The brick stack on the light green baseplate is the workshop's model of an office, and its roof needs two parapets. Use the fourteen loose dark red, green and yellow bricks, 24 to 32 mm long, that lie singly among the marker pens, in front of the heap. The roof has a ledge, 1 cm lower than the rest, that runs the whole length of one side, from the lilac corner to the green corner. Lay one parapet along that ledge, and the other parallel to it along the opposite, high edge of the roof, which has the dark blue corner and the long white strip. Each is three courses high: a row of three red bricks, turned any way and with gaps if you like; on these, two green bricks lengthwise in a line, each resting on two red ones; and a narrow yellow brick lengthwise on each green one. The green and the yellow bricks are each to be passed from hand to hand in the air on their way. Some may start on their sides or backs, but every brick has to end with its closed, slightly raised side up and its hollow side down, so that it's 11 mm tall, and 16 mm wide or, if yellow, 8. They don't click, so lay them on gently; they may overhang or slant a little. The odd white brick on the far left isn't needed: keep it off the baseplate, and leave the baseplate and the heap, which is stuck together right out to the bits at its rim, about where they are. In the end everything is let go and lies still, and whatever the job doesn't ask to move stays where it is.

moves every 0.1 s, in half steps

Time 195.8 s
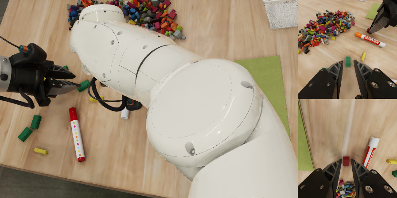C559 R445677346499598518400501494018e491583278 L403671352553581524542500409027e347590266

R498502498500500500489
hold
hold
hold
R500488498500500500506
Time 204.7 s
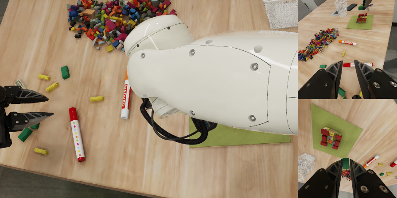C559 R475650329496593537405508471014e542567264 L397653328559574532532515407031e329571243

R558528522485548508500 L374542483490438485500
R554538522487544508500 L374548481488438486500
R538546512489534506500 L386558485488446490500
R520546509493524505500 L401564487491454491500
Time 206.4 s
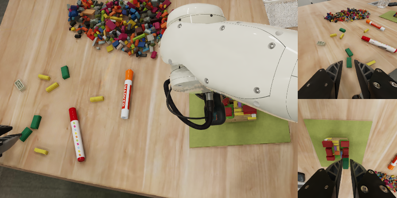C559 R485663333501596528400500503015e540575264 L368671325545571554577501436031e327567237

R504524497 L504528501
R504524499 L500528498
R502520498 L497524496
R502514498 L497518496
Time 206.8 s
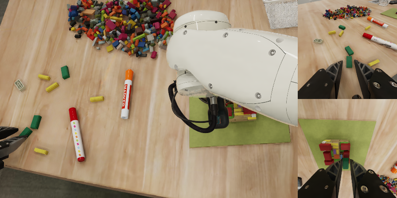C559 R486667333500596527400499503015e539577264 L368676325545571554577501436031e328570239

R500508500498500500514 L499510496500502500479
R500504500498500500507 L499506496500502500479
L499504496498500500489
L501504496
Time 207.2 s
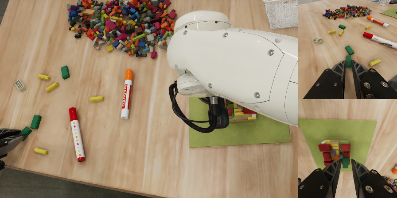C559 R486668333500596527400500503022e539577264 L368676326545571554576501435015e328571239

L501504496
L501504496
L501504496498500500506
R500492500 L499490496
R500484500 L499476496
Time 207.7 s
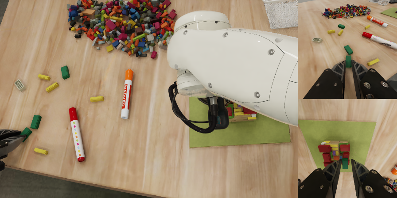C559 R486668332500597526400499503022e539577264 L368676325545572553576500435015e328570239

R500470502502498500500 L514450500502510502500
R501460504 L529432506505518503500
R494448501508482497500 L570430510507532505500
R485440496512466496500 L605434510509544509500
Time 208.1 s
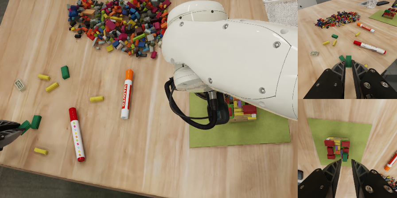C559 R485659332499596529400501493022e542573263 L378664325551573546563505423015e327567238

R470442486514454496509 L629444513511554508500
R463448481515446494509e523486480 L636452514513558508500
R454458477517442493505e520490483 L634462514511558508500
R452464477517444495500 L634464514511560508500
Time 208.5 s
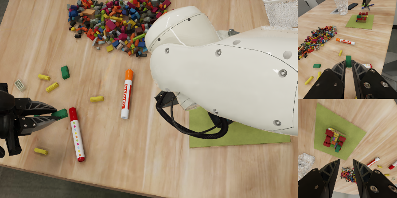C559 R476650328489592537411508455030e546570260 L405657326561574527524514404015e331575246

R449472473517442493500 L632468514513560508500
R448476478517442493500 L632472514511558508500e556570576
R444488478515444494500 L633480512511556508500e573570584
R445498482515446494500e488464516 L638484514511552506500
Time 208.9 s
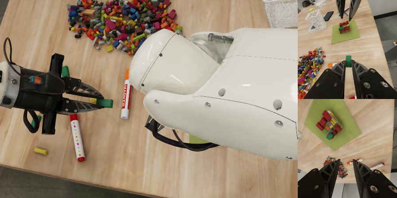C559 R465647323477588541438519424030e546567260 L432653327562578505481522404015e343587262

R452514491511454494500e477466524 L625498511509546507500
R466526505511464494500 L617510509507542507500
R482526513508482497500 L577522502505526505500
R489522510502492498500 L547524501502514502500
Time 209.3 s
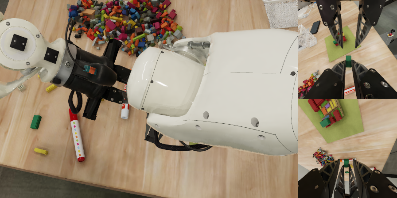C559 R459651324470587541456525414030e542563264 L452656328559580494457525413015e359592276

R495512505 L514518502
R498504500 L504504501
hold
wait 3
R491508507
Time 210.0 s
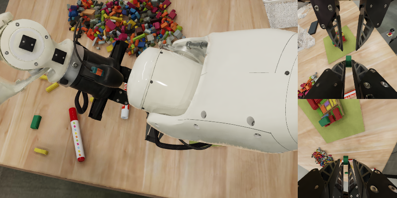C559 R458652324470587540457525414030e541564265 L454657328559580493455525414015e361593276

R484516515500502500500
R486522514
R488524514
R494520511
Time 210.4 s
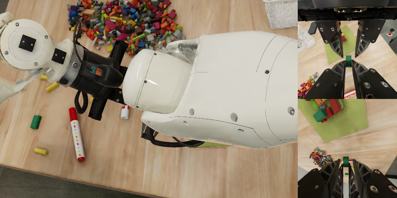C559 R455656327471587541456525414030e538566267 L453657328559580493455525414015e361593276

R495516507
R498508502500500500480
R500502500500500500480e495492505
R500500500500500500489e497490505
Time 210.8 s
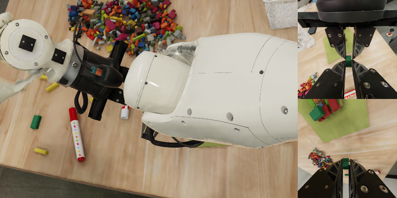C559 R455658327470587540456525414015e536567268 L453657328559580493455525414015e361593276

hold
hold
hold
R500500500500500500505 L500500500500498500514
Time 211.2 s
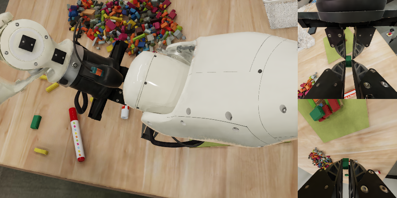C559 R455658327471587540456525414015e536566268 L453657328559580493455525414017e361593276

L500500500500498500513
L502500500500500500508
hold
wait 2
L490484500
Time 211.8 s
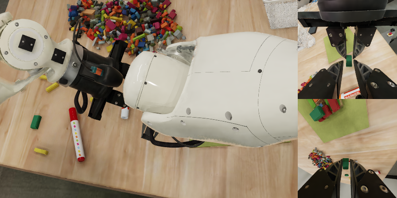C559 R455658327471587540456525414015e536566268 L453657328559580493456525414027e359593276

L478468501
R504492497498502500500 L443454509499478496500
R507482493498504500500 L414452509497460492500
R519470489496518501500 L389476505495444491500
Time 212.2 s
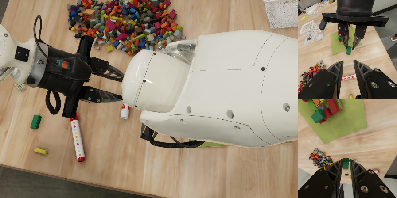C559 R456656326472587540453524415015e538566267 L440648330563578504475525406027e348589268

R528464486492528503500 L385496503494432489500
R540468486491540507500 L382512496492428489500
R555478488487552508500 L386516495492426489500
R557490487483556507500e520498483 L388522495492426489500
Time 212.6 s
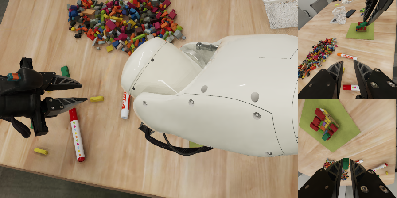C559 R466650324482590540426515434014e543567263 L417649331560572535531520407027e333581249

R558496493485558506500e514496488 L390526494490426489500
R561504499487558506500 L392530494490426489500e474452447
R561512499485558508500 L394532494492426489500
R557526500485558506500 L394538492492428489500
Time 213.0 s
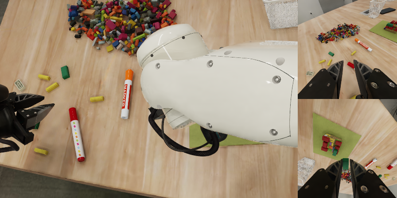C559 R478652323494593536405505470014e545568261 L394655332539570560578510438027e328572239

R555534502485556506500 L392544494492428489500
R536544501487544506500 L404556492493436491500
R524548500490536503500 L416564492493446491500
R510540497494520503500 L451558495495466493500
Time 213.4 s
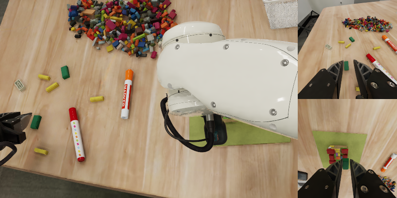C559 R485660324501596529400501500015e544572261 L376665332516571569597502476027e328572238

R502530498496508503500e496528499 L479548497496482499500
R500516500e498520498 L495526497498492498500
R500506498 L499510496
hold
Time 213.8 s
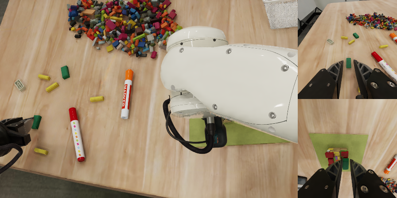C559 R485662324501596528400500503015e544574261 L375670331513571569598500481027e329576238

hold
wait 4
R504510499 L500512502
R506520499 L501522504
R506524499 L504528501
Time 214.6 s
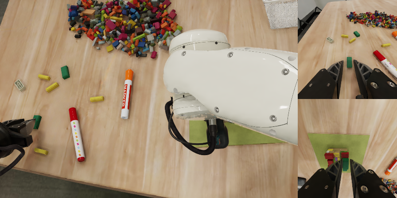C559 R485665324500596528400500502015e544575261 L374673332513571569598500482027e329578239

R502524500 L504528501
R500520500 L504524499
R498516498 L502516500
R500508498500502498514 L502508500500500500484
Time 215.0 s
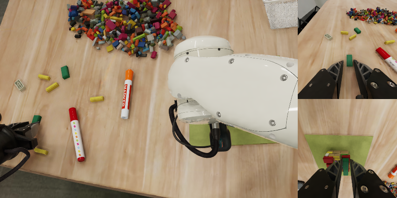C559 R486668324501596528400500503016e543577261 L374677332513571569598500482023e330581239

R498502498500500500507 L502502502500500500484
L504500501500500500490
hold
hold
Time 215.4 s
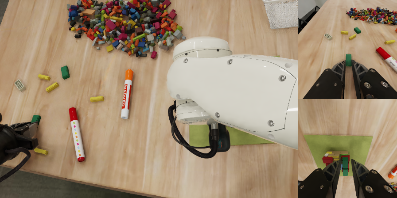C559 R485668324501596528400500503022e543577261 L375677332512571569598500482015e330581239

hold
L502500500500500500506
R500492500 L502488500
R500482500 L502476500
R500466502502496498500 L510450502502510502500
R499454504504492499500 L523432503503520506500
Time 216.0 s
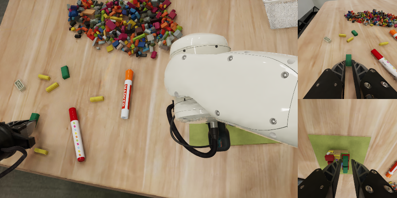C559 R485664323501596528400501500022e545575260 L377671331515572568597501477015e329577239

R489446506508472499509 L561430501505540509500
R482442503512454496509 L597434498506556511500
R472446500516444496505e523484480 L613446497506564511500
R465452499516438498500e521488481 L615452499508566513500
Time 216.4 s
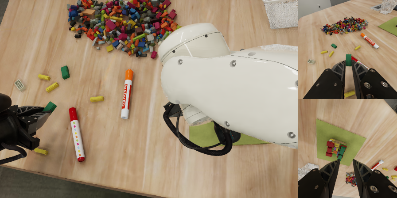C559 R481653323492593535406504465030e548570257 L396660330535572559579511439015e329575240

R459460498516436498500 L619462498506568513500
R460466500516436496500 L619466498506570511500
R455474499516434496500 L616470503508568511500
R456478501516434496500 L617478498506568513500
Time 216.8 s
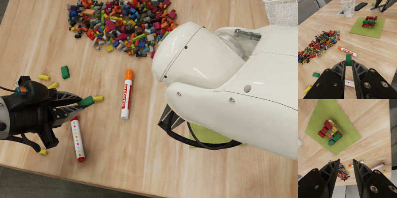C559 R471647322475590537435513425030e550567256 L421654328554575538536520409015e335585249

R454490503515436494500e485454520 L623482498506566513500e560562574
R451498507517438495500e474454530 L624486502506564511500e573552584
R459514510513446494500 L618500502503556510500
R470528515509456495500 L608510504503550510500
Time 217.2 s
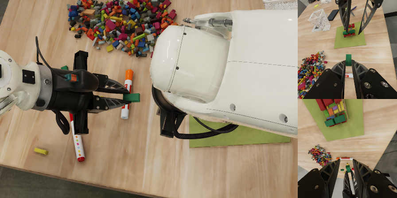C559 R461648323462587533472523407030e545560261 L445653327559579515491525403015e348594264

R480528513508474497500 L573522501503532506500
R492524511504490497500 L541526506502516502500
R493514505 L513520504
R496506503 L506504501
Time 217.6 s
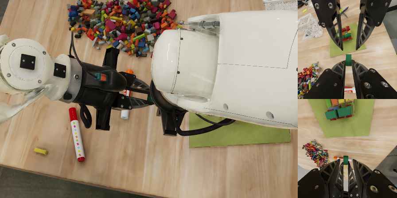C559 R459652325461586531480525405030e542561264 L453657328559580509480525405015e356597271

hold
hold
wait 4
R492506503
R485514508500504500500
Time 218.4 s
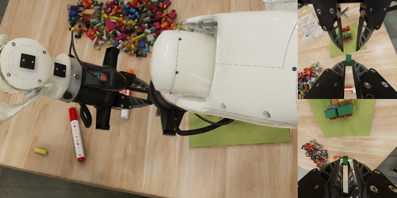C559 R458653325461586532480525405030e541561265 L453657328559580509479525405015e356596271

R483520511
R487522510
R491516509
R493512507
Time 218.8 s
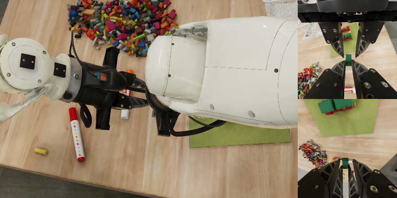C559 R456657327461587532479525406030e538564267 L453657328559580509479525405015e356596271

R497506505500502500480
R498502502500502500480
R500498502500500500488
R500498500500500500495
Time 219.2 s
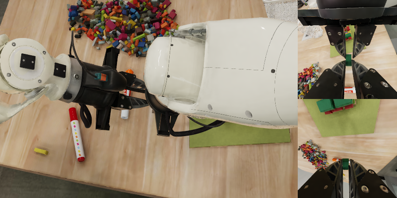C559 R455658327461587532478525406015e538564267 L453657328559580509479525406015e356596271

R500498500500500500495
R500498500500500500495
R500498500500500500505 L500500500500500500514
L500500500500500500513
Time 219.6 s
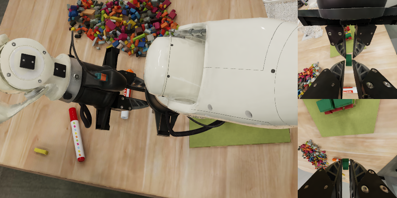C559 R455658327461587532478525406015e538564267 L453657328559580509479525406023e356596271

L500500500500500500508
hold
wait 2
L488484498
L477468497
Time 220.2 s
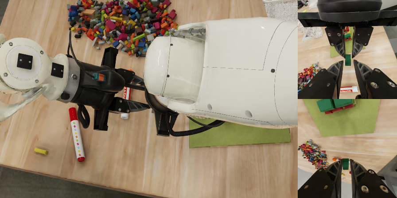C559 R455658327461587532478525406015e538564267 L452655327559580508479525406027e355595271

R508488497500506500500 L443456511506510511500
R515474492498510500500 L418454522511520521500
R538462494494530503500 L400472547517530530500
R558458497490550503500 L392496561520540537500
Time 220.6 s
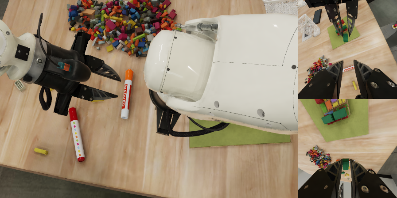C559 R462652326467588535462522410015e543564263 L435649333546589506457528414027e351587272

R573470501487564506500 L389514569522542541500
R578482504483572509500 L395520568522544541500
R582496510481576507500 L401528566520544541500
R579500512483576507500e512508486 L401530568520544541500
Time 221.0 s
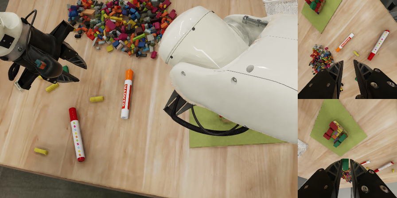C559 R478648328482591537420509441015e549568257 L413653348520597511423522440027e353582276

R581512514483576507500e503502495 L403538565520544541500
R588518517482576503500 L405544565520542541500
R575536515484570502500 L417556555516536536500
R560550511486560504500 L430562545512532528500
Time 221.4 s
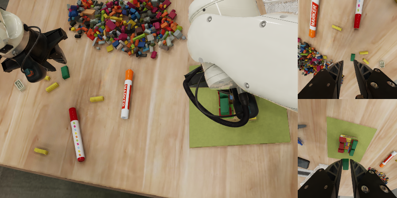C559 R494653331498595532401501489015e549569257 L395662361498597523405505469027e357582279

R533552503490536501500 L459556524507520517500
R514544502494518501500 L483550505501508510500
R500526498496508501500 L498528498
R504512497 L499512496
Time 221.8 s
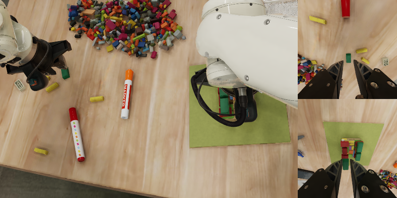C559 R497660331500596528400500502016e547572258 L391670363493596526403499475027e359584280

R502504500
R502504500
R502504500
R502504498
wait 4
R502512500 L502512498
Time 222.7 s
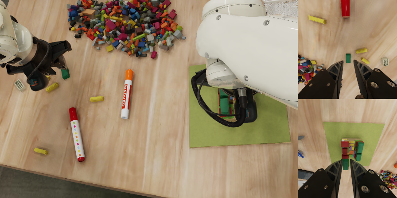C559 R497660331501596528400500503016e547573258 L391670363493596526403499475027e359584280

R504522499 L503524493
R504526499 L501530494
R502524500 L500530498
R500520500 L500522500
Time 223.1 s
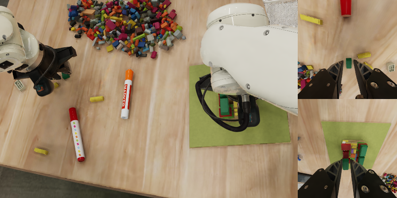C559 R498665331501596528400500503016e546574258 L392676363493596526403499475027e360586280

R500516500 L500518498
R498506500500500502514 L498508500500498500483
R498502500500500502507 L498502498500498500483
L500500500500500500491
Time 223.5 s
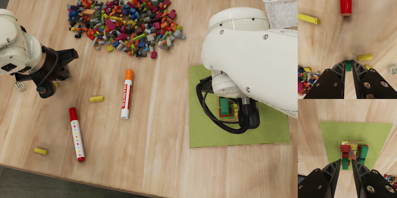C559 R497666331500596528400500503024e546575258 L392677363493596526403499474015e361587280

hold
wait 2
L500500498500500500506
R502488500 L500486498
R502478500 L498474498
